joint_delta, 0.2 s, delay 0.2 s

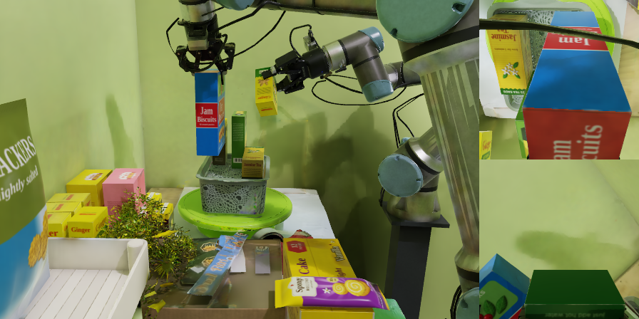R joints 59 -130 143 -165 -54 -151, 449 -235 391, 91 14 -38, -17 -72 -67, 62. L joints 53 -69 62 -102 -117 47, 583 -104 410, -4 -53 -85, 100 3 -6, 51. Camera 388 923 503, 11 -95 -28, -99 -12 1

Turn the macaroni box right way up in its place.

R500500500500500499500 L479491594398506472499
